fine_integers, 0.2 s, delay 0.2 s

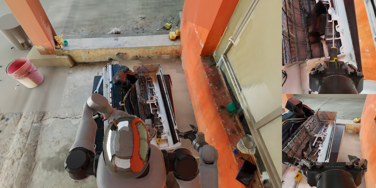R 299 -340 216, 79 22 -58, 27 -96 0, 102. L 303 -186 45, 24 -38 -90, -8 -93 37, 31. Camera -142 -33 1331, 54 -2 -84, -3 -100 0
29905,-33994,21623,-26573,-3649,-13763,10180,30339,-18570,4539,27357,-518,3503,3137

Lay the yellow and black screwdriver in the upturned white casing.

29905,-33994,21623,-26573,-3649,-13763,10180,30308,-18566,4555,27322,-531,3500,4394
